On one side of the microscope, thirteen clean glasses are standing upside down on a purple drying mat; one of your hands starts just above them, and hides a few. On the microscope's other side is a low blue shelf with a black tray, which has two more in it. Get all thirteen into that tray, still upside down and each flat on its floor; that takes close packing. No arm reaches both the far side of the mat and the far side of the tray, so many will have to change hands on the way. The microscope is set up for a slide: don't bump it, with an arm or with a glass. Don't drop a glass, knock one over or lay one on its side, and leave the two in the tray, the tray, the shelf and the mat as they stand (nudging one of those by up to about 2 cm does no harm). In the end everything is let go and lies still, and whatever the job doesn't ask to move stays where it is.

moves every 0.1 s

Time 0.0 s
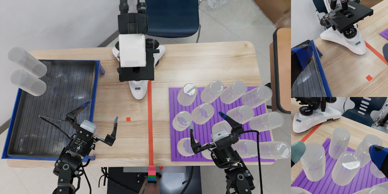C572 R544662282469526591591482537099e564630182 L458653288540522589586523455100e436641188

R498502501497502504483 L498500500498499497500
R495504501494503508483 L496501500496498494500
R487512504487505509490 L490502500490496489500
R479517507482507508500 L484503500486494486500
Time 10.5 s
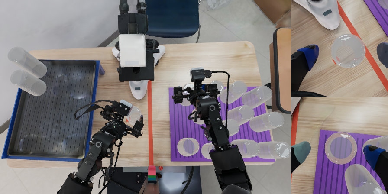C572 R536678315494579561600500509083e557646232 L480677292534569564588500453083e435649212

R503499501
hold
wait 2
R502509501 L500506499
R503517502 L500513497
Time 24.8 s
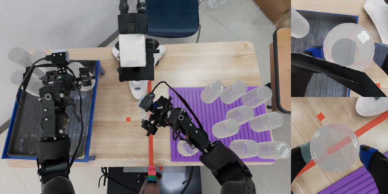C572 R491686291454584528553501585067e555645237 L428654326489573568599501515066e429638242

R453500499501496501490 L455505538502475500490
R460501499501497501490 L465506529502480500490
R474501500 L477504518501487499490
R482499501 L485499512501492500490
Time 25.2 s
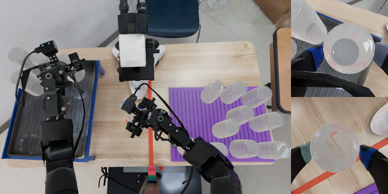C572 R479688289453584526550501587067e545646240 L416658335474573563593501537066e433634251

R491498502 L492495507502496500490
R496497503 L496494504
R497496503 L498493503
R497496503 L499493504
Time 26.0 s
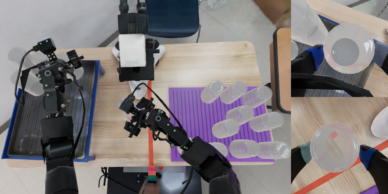C572 R477688290453584527550500586067e544646241 L414657337472573563592500540066e434633252

R499498501
hold
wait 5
R500505500 L498504502
R500510499 L496508504
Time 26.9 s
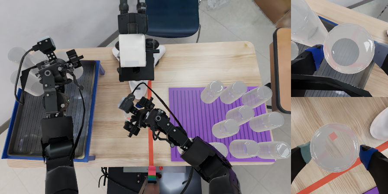C572 R477688291452583528551500586067e544646241 L414657338471572563591500541066e434633252

R501515498 L496513503
R501517496 L499518501
R500514495 L501515500
R500510495 L501512499
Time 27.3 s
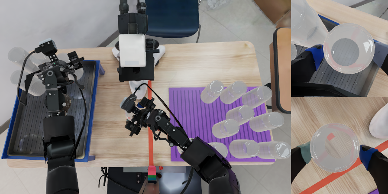C572 R478692291453583529552500585067e544646240 L413662339471572563591501541066e435633253

R499506495e503498503 L500506499
R499504495e503498503 L500504500
R501502499 L500503499
R502503499 L500503499
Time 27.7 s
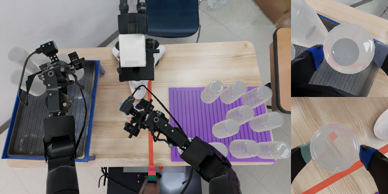C572 R476693290452583528550500587067e544646241 L413663339471572563591501541066e435633253

R502502499 L500502499
R502502499
R501501499
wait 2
R501500500499499500517 L500501500500500500518
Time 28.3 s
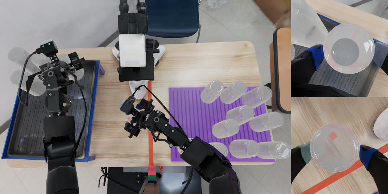C572 R476693290452583528550500586068e544646241 L413663339471572563591501541068e435633252

R501500500499499500517 L500501500500500500518
R508499498500500499513 L502503495499501501514
R516500493 L505504490498502501500
R535496489500505499500 L512508480497503499500
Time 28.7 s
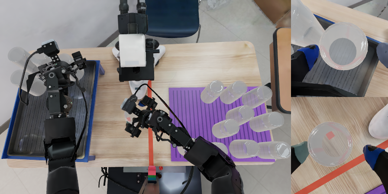C572 R480690290452582530551498586082e549645239 L415662337473571565593501538083e435635250

R551495483498510498500 L515512470496503497500
R565493486497518499500 L529515465496510498500
R569489491498524500500 L542516464497517500500
R574488492499526499500 L552518464497521500500
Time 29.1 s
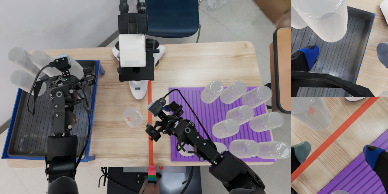C572 R505686287462583541572499569082e565642228 L428667325485574565597500523083e433642239

R572487491499526499500 L555518465498523500500
R572487490499526500500 L556517466499523500500
R572486491500526500500 L556518465499522501500
R573486490501527499500 L557516464500522500500
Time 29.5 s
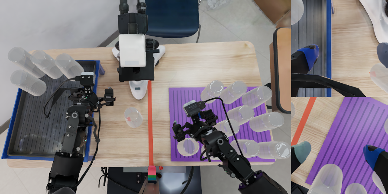C572 R534680284479583552593501537082e578632214 L449673312504575566600501493083e433646227

R573485490502528499500e519468464 L557516462501522500500
R572489488502528499500e511471464 L555516463501521499500
R571492486502527499500 L553516464501520498500
R561499485501522499500 L543513470501516499500
